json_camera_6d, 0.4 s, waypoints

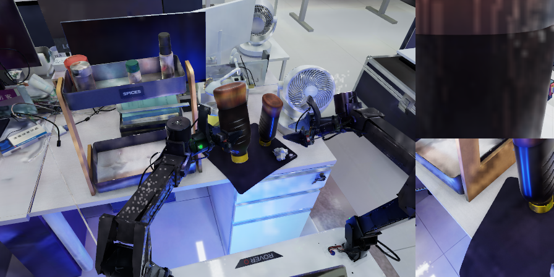R 267 -23 931, -85 13 50, 42 -41 81, 88. L 74 -22 824, 85 -33 41, 50 26 -83, 56. Camera 867, 0 -73 -69
{"right": {"position": [0.267, -0.023, 0.931], "rotation": [-0.310, -0.904, -0.294, 0.417, -0.407, 0.813], "gripper": 0.088}, "left": {"position": [0.074, -0.022, 0.824], "rotation": [-0.163, -0.909, -0.384, 0.500, 0.260, -0.826], "gripper": 0.056}}

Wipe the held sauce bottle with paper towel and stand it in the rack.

{"right": {"position": [0.297, 0.010, 0.986], "rotation": [-0.383, -0.905, -0.183, 0.597, -0.394, 0.699], "gripper": 0.087}, "left": {"position": [0.044, -0.030, 0.822], "rotation": [-0.246, -0.860, -0.446, 0.668, 0.183, -0.721], "gripper": 0.016}}
